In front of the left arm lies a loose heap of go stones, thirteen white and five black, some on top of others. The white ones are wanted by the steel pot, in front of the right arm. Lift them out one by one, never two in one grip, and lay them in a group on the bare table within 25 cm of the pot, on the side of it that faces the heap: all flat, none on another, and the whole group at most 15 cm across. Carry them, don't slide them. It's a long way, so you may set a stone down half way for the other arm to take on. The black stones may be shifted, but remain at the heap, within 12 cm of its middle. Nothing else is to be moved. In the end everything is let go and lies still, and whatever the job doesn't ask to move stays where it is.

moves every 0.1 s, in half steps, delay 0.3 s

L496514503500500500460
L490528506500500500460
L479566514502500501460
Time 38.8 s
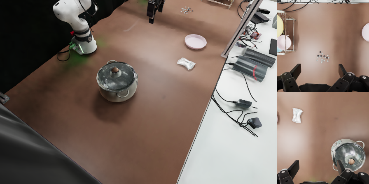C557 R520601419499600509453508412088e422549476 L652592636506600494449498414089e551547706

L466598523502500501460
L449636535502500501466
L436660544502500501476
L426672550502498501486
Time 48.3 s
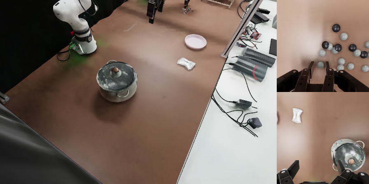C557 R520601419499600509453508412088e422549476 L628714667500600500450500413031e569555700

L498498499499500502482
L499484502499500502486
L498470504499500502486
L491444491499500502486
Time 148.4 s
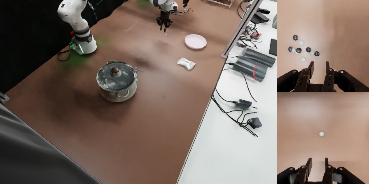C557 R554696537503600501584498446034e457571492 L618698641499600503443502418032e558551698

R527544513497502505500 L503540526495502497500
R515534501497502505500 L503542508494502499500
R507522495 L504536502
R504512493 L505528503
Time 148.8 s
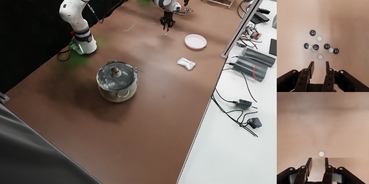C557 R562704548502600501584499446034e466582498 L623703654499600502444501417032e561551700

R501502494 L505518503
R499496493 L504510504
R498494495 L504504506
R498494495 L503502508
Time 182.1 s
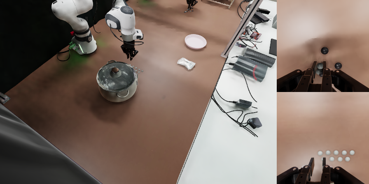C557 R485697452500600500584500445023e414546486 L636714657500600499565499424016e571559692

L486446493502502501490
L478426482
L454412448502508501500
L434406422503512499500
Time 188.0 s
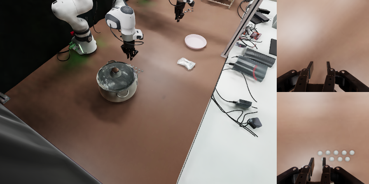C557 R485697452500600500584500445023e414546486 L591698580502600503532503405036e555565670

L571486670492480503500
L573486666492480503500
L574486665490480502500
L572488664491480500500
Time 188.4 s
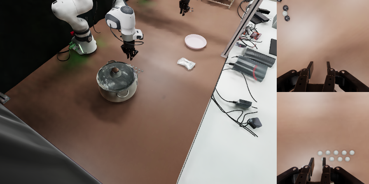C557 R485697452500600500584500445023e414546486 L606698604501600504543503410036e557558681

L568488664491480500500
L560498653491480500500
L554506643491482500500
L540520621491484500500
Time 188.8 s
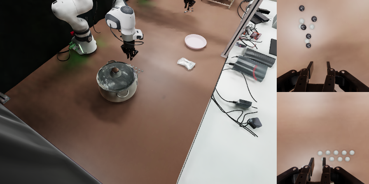C557 R485697452500600500584500445023e414546486 L621697629500600504554503416036e559554690

L530530600492488498500
L518538567492492498500
L511544541492494498500
L508546515494498499500
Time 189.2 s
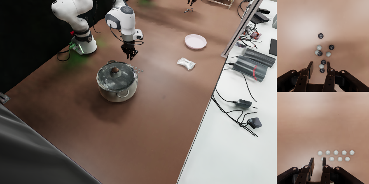C557 R485697452500600500584500445023e414546486 L633700653500600503563503422036e561553696

L508546502494500499500
L507536495494500499500
L511528492494500499500
L509516491494500499500
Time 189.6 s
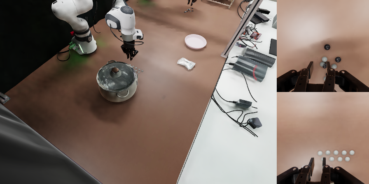C557 R485697452500600500584500445023e414546486 L635704658500600503565502424036e564554696

L506510492494502499500
L503504495492502498500
L500504496492502498500
L497502496494500499500
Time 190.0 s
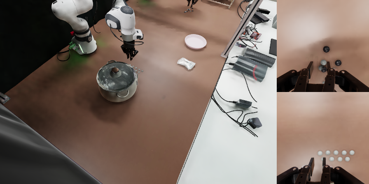C557 R485697452500600500584500445023e414546486 L636708658499600503565503424036e567556694

L497504496494500499500
L496504498
L495504502
L494502504
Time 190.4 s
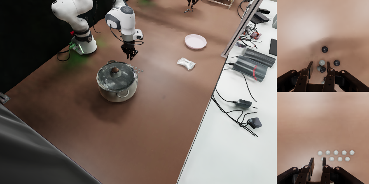C557 R485697452500600500584500445023e414546486 L637708657500600502565502424036e567556693

L495500502
L496498500
L498496499
L498496499
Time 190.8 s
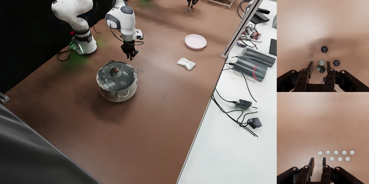C557 R485697452500600500584500445023e414546486 L636709657500600500565500424036e568557694

L500496500
L500496500
L503504499500506500500
L505510498500512500500
L507516499500516500500
L507518499500514500500
L507524499500510500500
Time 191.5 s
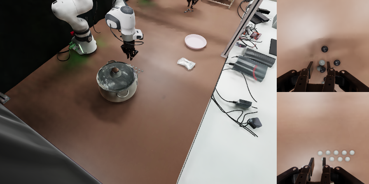C557 R485697452500600500584500445023e414546486 L636709657500600500563500423036e568557694

L507528499
L505530498
L505526498
L506520496
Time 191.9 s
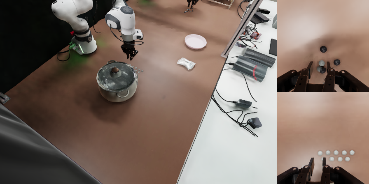C557 R485697452500600500584500445023e414546486 L636710657500600499559499419036e569557694

L508514497
L509510496
L509508496
L509508496
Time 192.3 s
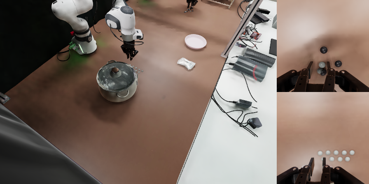C557 R485697452500600500584500445023e414546486 L636713657500600500558500418036e570558693

L509508496
L506508496
L505506498
hold
hold
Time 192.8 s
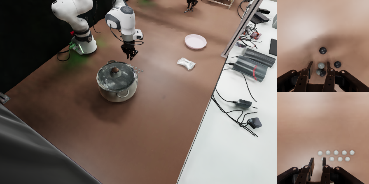C557 R485697452500600500584500445023e414546486 L637713657500600499558499418036e571559692

hold
L497496501
L497498501
L497498501
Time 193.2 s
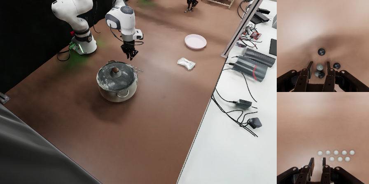C557 R485697452500600500584500445023e414546486 L637714657500600500558500418036e572560692

L497498501
L497498501
L497498501
L497498501
L497496501500500500465
L497496501500500500465
L497496501500500500468
L496498503500500500479
L496498503500500500486
L496498503500500500486
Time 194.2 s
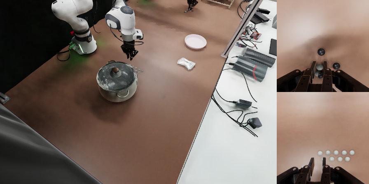C557 R485697452500600500584500445023e414546486 L638714656500600500558500418018e572559692

L496498503500500500486
L496498503
L497498501
hold
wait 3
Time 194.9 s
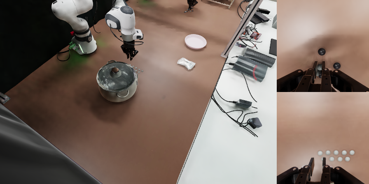C557 R485697452500600500584500445023e414546486 L637714657500600500558500418014e571559692

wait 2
L500484500
L500468500
L492444489
L481424479502502501490
L457418447504506502490
L437416421504510502490
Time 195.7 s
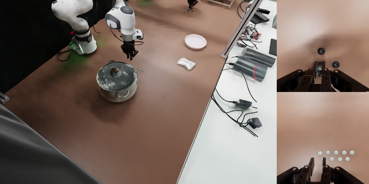C557 R485697452500600500584500445023e414546486 L638712656501600499558499418014e570558693

L414434390504514500490
L401452372504516500490
L396474363507516499490
L399492362507516499490
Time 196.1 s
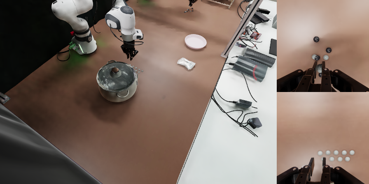C557 R485697452500600500584500445023e414546486 L632700647500600497554498416014e563554695

L407500359507516499490
L415504357507516499490
L421510353507514499490
L423516350508514497490
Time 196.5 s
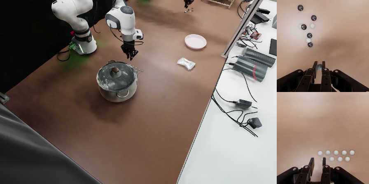C557 R485697452500600500584500445023e414546486 L615695625500600497545497411014e555552692

L425520346508516497490
L424522343508516497490
L423522341508516497490
L424522339508514497490
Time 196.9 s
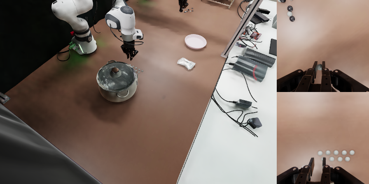C557 R485697452500600500584500445023e414546486 L599693604499600497536497407014e553554686

L425524337506514496490
L426524335506514496490
L431536343506514496490
L437548350507512495490
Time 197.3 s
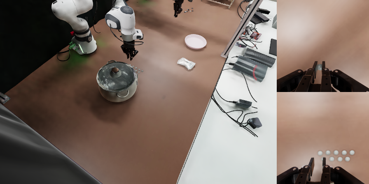C557 R485697452500600500584500445023e414546486 L581693579498600497525497403014e552560674

L452566368507510495490
L463578385507508495490
L482584415505504494490
L496582436505502494490
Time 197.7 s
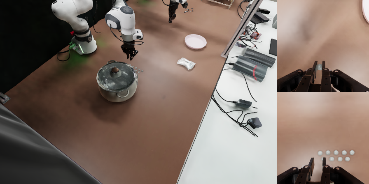C557 R485697452500600500584500445023e414546486 L567694558497600497516498401014e550569663

L509574460505498494490
L516564472505498494490
L518550482504496491490
L517540484504498491490
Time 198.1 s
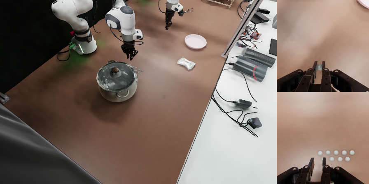C557 R485697452500600500584500445023e414546486 L562702549497600498512498401014e550578655

L516530486504496491490
L515524487502496492490
L514522489504496493490
L515522492504498493490
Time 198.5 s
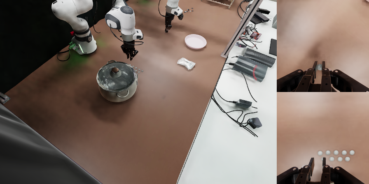C557 R485697452500600500584500445023e414546486 L562707548496600499512499401014e550582652

L515522492504498493490
L513522493504498493490
L509516496503498495490
L504508497
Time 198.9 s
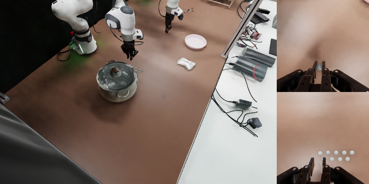C557 R485697452500600500584500445023e414546486 L563708547497600499512499401014e550583652

L503500499
L502496501
L504494502
L503496504
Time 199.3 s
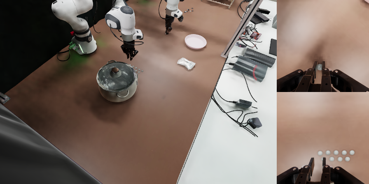C557 R485697452500600500584500445023e414546486 L564711546500600500513500401014e550586650

L500498504
L497498505
L497498505
L497498505
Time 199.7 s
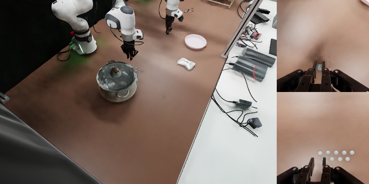C557 R485697452500600500584500445023e414546486 L565710546500600500514500401014e550586650

L497498505
L497498505
L497508505
L497516505
L498518504
L500516500
L500512496498500499514
L501510494498500499514
R500490500 L501494494498500499514
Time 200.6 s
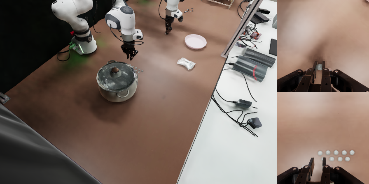C557 R485697452500600500584500445023e414546486 L564711547500600501513501401014e550586650

R500482500 L504478493498500499506
R509482513 L511452505
R516486526 L521428517498502499500
R539492560 L544414555498508499500
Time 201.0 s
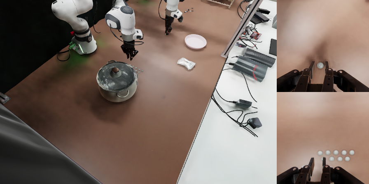C557 R485697452500600500584500445023e414546486 L564712547500600501513501401028e550586650

R562494587 L565412593499512502500
R591496617503500504511 L589434634501518503524
R611498636503500504511 L601454660501522503524
R623504647504500504508 L602476672498524504521
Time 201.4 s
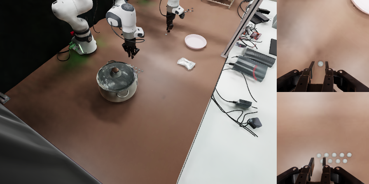C557 R488695456501600499584498445023e414545488 L567703549501600500512500401028e550581653

R628508647506500505500 L595488673496524504511
R631512644508502506500 L589492670495524506500
R632516642508502506500 L586492664493524505500
R635518641507504508500 L586490659493524505500
